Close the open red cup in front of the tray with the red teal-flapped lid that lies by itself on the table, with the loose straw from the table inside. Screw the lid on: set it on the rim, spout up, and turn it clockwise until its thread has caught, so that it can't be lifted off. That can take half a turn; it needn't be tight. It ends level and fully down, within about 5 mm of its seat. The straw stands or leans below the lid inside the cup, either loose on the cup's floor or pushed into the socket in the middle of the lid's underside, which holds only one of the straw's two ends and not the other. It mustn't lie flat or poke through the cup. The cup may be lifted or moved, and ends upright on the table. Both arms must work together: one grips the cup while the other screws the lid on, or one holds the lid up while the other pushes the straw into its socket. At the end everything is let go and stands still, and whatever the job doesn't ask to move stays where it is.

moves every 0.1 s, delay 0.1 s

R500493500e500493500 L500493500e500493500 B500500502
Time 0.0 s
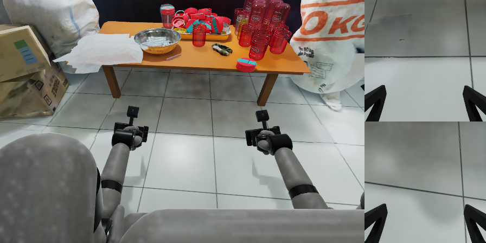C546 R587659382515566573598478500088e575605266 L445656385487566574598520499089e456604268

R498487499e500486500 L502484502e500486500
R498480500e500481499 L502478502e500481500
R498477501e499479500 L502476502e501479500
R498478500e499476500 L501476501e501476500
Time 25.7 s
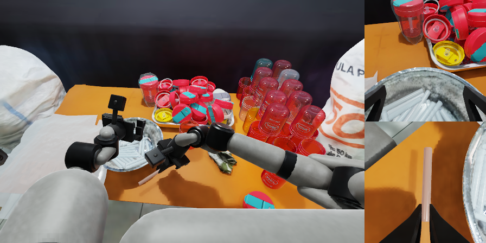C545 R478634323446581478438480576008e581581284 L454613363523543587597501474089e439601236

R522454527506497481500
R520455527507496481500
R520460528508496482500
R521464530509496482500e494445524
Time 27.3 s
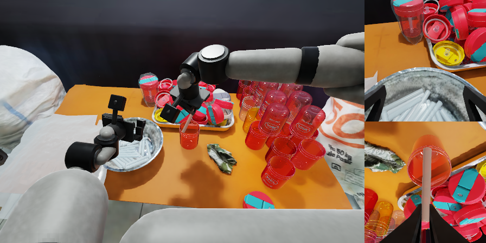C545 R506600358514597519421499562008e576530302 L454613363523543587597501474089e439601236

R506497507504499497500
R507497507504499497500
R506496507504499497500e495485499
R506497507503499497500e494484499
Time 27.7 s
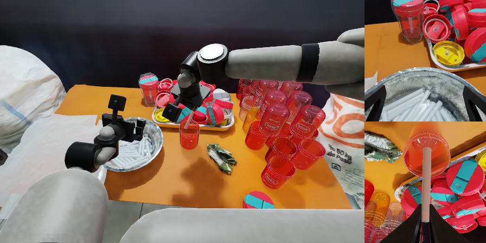C545 R508600361517595525420499560008e575528302 L454613363523543587597501474089e439601236

R505495506503500497500
R501495503
R500498500
hold
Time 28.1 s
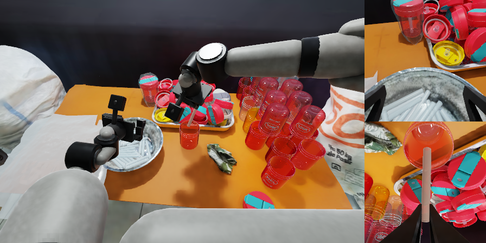C545 R510599363520594528419500559008e574524302 L454613363523543587597501474089e439601236

hold
R501498500
R501498500
R501498500
R500498500
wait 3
R496506496505500496500
R491513492511499492500
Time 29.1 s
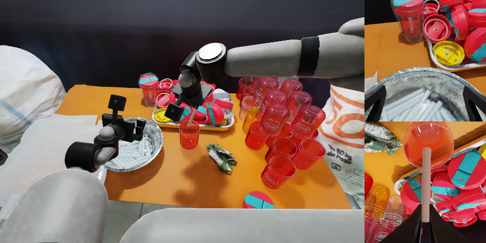C545 R510599363522593529420500560008e573524302 L454613363523543587597501474089e439601236

R487524490510498493500
R487528492506498496500
R495520498503500498500
R498519500e491506502
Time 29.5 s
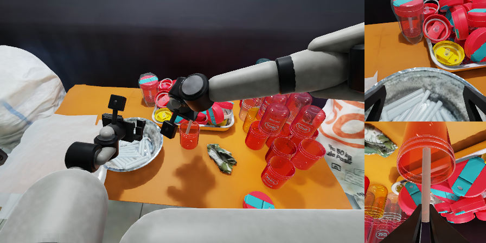C545 R507608360529587540419500559008e567527304 L454613363523543587597501474089e439601236

R498518501e492507502
R498518500
R498515499
R499514499
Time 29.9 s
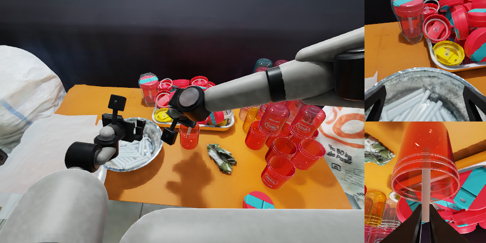C545 R507615360530586541419500559008e564530305 L454613363523543587597501474089e439601236

R499510500
R498508500
R498508500
R499508501
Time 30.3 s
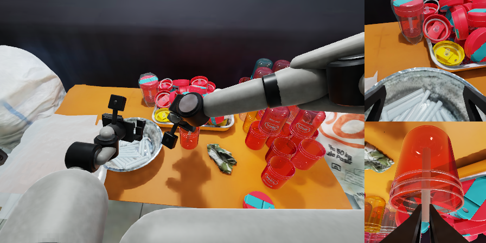C545 R507619360530586540419500559008e564533305 L454613363523543587597501474089e439601236

R499508500
R499507500
R499504500
hold
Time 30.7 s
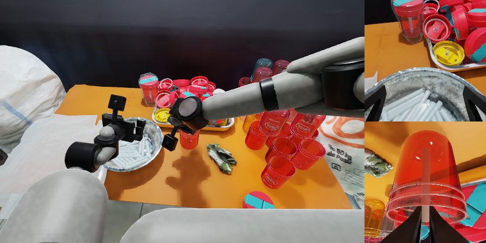C545 R507622360530587540419500559008e563535305 L454613363523543587597501474089e439601236

hold
hold
hold
hold
hold
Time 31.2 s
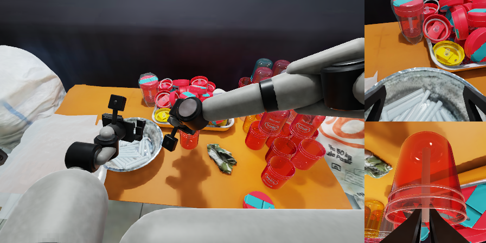C545 R507622360530587540419500559008e563535305 L454613363523543587597501474089e439601236

hold
R499498500500500500511
R499497500500500500511
R500492500500500500509
R500487500
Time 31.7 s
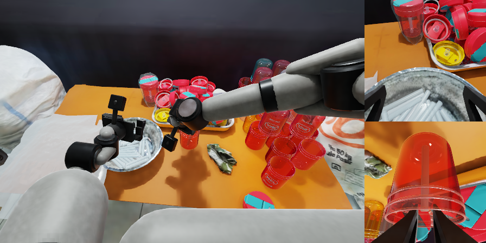C545 R506622360529587541419500559017e563535305 L454613363523543587597501474089e439601236

R501472499
R502459500
R503469501
R504488501
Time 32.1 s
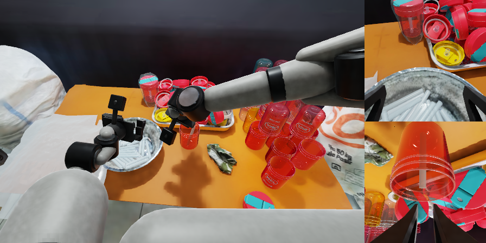C545 R505611361528586542419498559017e565530305 L454613363523543587597501474089e439601236

R504501497
R504502496
R504501496
R504501496
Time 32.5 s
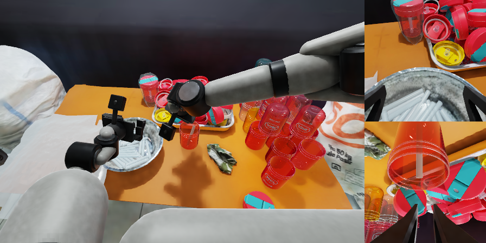C545 R505609361528586543419498559017e565528304 L454613363523543587597501474089e439601236

R503500498
hold
hold
hold
R509499487498504502540
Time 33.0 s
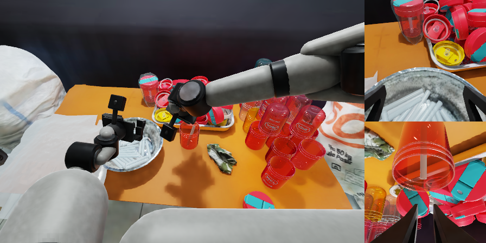C545 R506610361529586541419499559017e566528304 L454613363523543587597501474089e439601236

R519500476496508504540
R526500472496511505540
R519498486499507503540
R517497484499507503529
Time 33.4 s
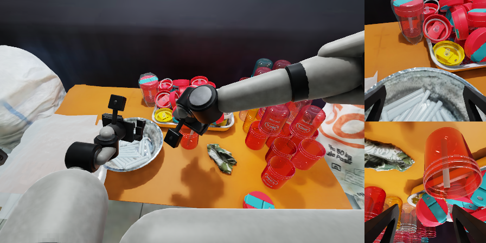C545 R512611351528590534425499566069e572527302 L454613363523543587597501474089e439601236

R518497478498509505513
R523498472497510506500
R517499486499507503500
R516498486499507504500
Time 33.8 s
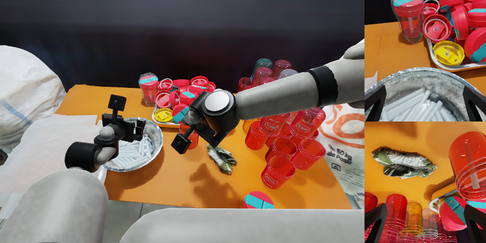C545 R520611342527592527433498574088e580525299 L454613363523543587597501474089e439601236

R518497479498509505500
R524499473497511506500
R516500485499507504500
R516500485499507504500
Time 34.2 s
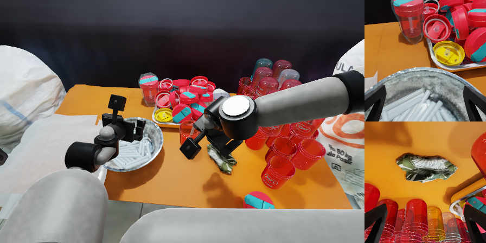C545 R527610333524595521442497581088e587525294 L454613363523543587597501474089e439601236

R518499479498508505500
R524499472497511506500
R517500484499508503500
R516499485499507503500e513493486
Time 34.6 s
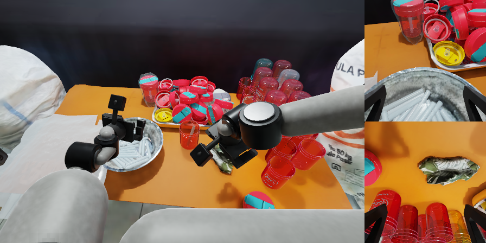C545 R534610324520597515451497587088e595524288 L454613363523543587597501474089e439601236

R518498479498508505500
R525498473497511506500
R517498487500508503500
R516503485499507503500
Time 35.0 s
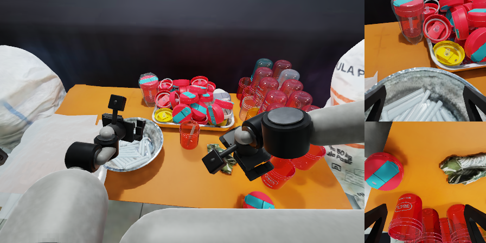C545 R541610315516598508461498592088e602522280 L454613363523543587597501474089e439601236

R518504480499508505500
R525507471496510506500e518488468
R517504483498507503500e508486480
R512509492501504503500
